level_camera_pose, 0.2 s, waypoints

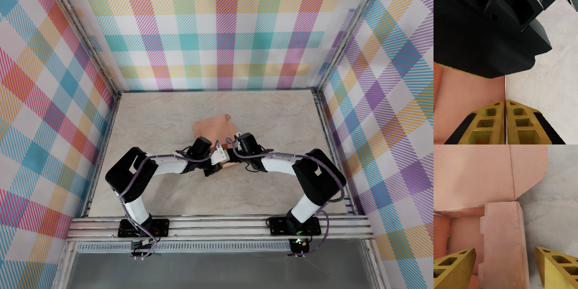R 73 915 486, -38 76 53, 92 25 30, 64. L 3 926 426, 63 75 21, 31 0 -95, 1. Camera 963, -1 86 50, 100 1 0
R518729372462576553592525530064 L501731357563575521531500405001

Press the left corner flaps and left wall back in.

R518727372458574552591530530074 L501731357563575521531500405000
